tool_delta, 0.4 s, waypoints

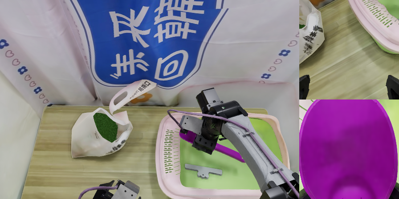R 185 801 248, -7 100 2, 40 1 92, 66. L -77 749 68, 27 68 68, 86 14 -48, 89. Camera 943, 0 89 46, 100 0 0

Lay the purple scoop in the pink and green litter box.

R449511564498493461459 L500500501500500500501
